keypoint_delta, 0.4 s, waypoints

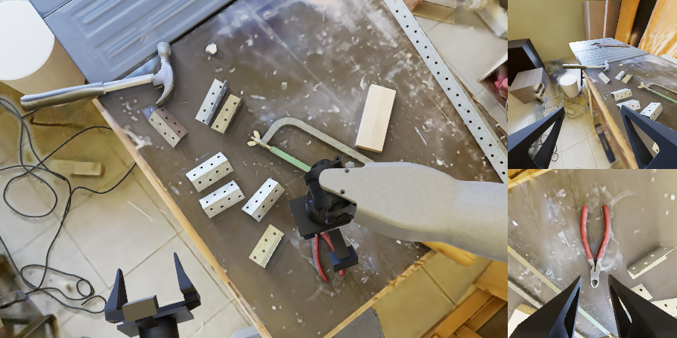R 125 862 56, 6 98 -17, -95 0 -33, 42. L -165 751 -26, -26 34 91, 96 2 27, 89. Camera 914, 0 98 18, 100 0 0

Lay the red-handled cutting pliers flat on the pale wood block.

R500514499495501498504500500 L502499501
